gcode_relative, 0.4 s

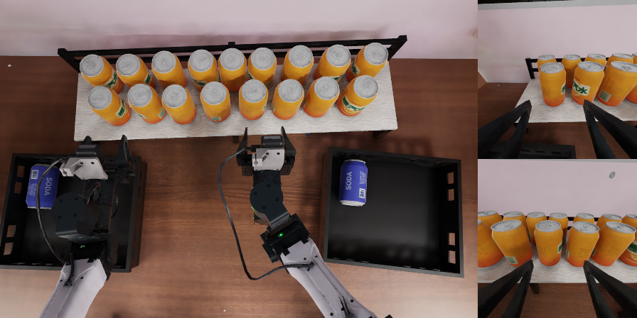R 484 -48 194, 98 2 -18, 3 -100 3, 74. L 462 294 198, 99 3 -16, 3 -100 0, 75. Camera 297 -4 849, 19 2 -98, 1 -100 -1

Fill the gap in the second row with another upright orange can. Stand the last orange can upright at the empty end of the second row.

T1 G91 G1 X-20.1 Y-19.0 Z18.1 A0.0 B0.1 C0.2 S74.4
T2 G91 G1 X-23.2 Y-5.7 Z20.9 A0.0 B0.3 C-0.1 S73.7
